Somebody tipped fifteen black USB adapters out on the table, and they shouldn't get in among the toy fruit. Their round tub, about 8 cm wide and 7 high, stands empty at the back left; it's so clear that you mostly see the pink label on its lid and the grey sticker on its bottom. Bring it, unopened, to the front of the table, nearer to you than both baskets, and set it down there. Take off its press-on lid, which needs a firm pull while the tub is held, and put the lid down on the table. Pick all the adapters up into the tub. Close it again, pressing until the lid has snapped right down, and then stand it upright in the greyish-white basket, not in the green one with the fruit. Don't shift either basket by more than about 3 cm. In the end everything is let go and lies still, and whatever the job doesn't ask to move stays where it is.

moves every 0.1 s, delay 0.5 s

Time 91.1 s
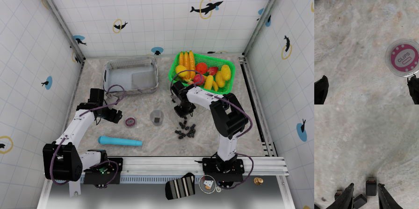C561 R526743364497600503585501553027 L429724360516591538591501458091

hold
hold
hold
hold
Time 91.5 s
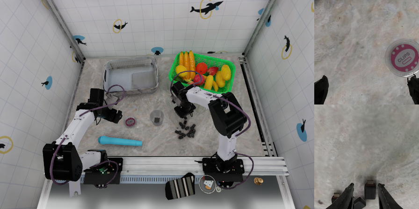C561 R526745364497600501584501554027 L429724360516591538591501458091

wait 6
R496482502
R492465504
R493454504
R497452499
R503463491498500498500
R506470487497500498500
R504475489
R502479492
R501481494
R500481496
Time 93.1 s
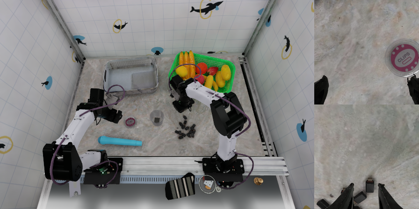C561 R524735368496600503584501554027 L429724360516591538591501458091

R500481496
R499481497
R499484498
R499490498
